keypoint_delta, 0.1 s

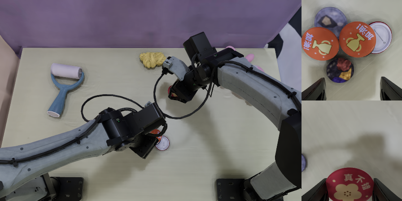R 74 669 246, -44 90 1, 54 25 81, 49. L -32 677 84, 21 98 2, 76 -15 -63, 60. Camera 744, -1 95 30, 100 1 0

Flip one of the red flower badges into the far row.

R488503514532521514544509493 L510506502477510514484494511
